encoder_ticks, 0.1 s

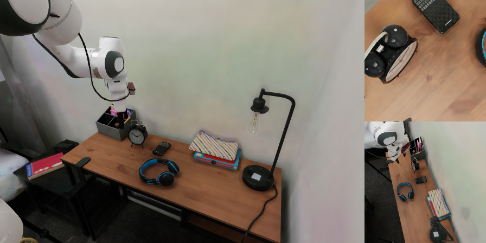R joints 0 13 14 -116 -5 127 109, 557 133 204, -7 0 -100, -73 -68 5, 76. Camera -27 -389 643, 80 32 -51, 37 -93 -1
2043,2201,2210,725,1995,3495,3292,76

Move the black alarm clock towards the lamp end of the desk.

2078,2292,2196,854,1970,3428,3426,75
